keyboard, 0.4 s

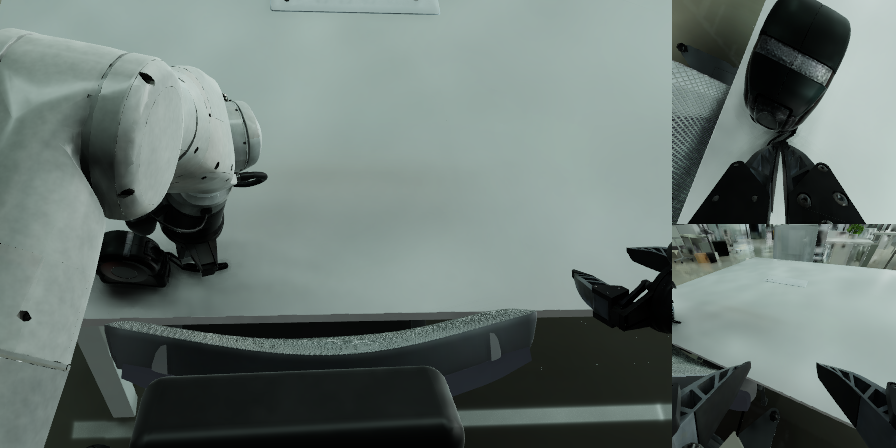R 387 713 382, -37 60 71, 90 2 44, 80. L -131 842 447, -20 98 -3, -38 -5 92, 0. Camera 856, 7 85 51, 100 -8 0

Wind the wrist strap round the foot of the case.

L> a3 s16 k2 e16 z13
